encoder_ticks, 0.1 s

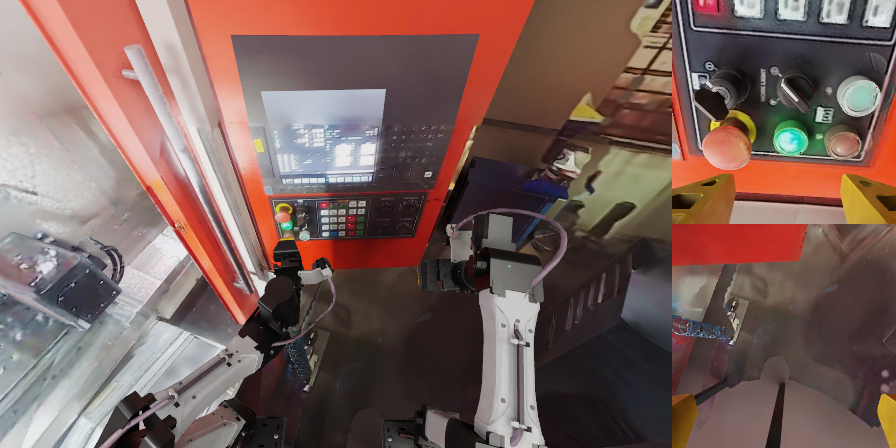R joints -12 76 97 -83 -7 -12, 276 -261 1363, 48 3 -88, 4 -100 -1, 94. L joints -33 67 37 30 -36 86, 361 108 1352, 100 5 2, 2 -7 -100, 53. Camera -69 -20 1936, 66 2 -75, 2 -100 -1
1916,2914,3147,1108,1972,1916,94,1673,2806,2466,2395,1643,3025,53

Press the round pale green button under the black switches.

1916,2914,3147,1108,1972,1916,94,1639,2871,2415,2477,1603,2921,54
